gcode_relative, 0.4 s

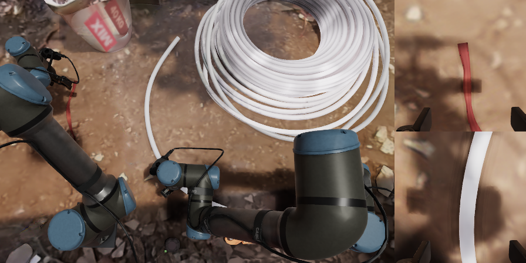R 161 138 72, 0 0 -100, 75 -66 0, 88. L 611 704 70, 0 0 -100, -23 -97 0, 88. Camera 77 43 1131, 28 1 -96, 1 -100 -1

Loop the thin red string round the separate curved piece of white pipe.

T1 G91 G1 X-0.1 Y-0.1 Z-3.4 A0.0 B0.0 C0.0 S47.6
T2 G91 G1 X-1.2 Y0.8 Z-2.2 A-0.1 B0.3 C0.1 S47.6
